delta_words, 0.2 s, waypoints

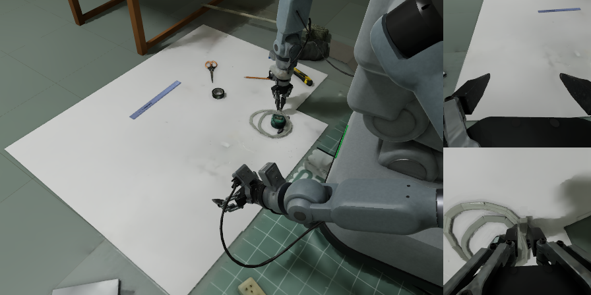R 258 1036 1141, 2 99 -11, 91 2 40, 17. L 11 836 576, -61 60 52, 65 0 76, 101. Camera 1064, 0 75 66, 100 0 0

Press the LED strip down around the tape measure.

R right 0 tipaway 0 open 5
